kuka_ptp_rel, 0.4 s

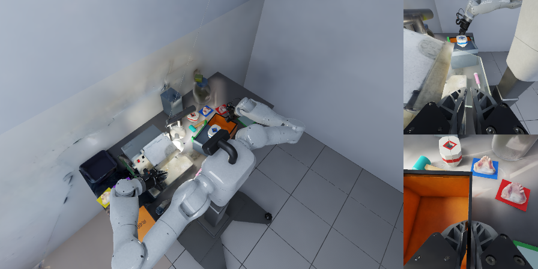R joints -150 -34 137 -115 53 48 16, 307 -454 98, 50 7 -86, 17 -99 1, 5. L joints 57 14 -38 -123 -59 -9 -60, 239 165 251, -5 -85 -53, -100 6 0, 6. Camera -181 348 1260, 38 -41 -83, -72 -69 1

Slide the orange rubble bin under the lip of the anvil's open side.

R: PTP_REL {A1 -3.37, A2 2.15, A3 1.07, A4 -0.75, A5 3.79, A6 -1.75, A7 -3.17}
R: GRIP(26.0)
L: PTP_REL {A1 2.07, A2 2.47, A3 -3.59, A4 0.72, A5 -3.16, A6 -1.26, A7 -2.11}
L: GRIP(5.8)
